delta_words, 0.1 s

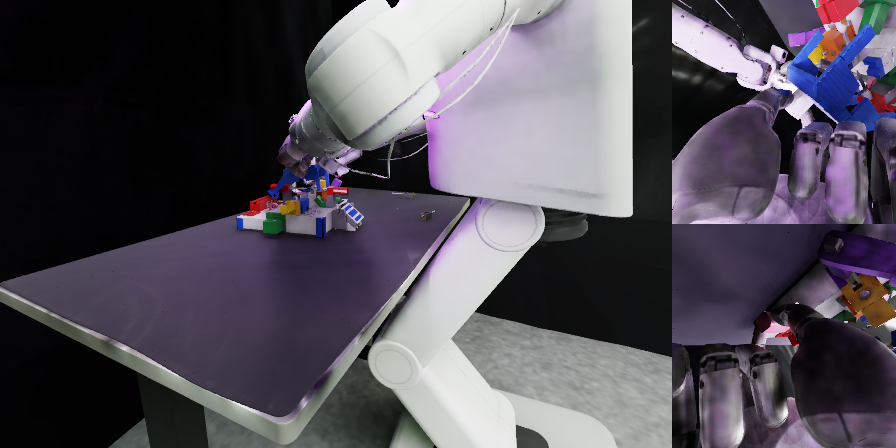R -102 190 1080, -18 87 -47, 94 1 -34, 15, tips -36 -84 195, -34 -105 195, -18 -75 99, 1 -78 90, 19 -87 80. L -61 67 895, 30 50 81, -95 15 26, 17, tips -41 83 194, -40 109 195, -17 75 101, 3 76 93, 21 82 84. Camera 243, 0 26 97, 100 0 0

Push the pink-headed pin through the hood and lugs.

R right 0 tipaway 0 close 15t500500500i500500500 L down 3 tipaway 0 close 17t500500500i500499500r500500500
